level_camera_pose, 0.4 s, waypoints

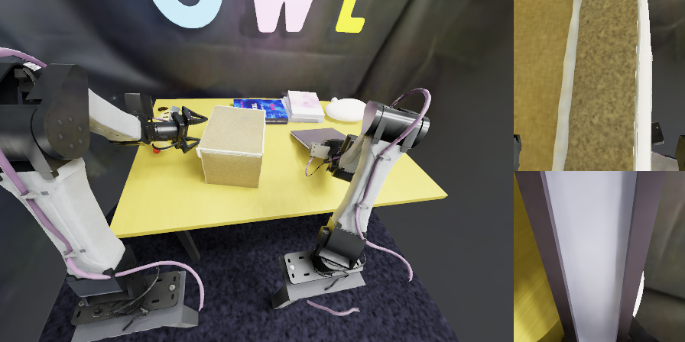R 349 495 621, -2 28 96, -6 -96 28, 17. L -161 392 520, 78 29 55, 32 -95 5, 89. Camera 549, 6 75 66, 100 -8 0
R587624405498528596494404528017 L460598380578529555532405505089

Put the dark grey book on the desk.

R589627405502541591491409541042 L459598381578529556532405505090
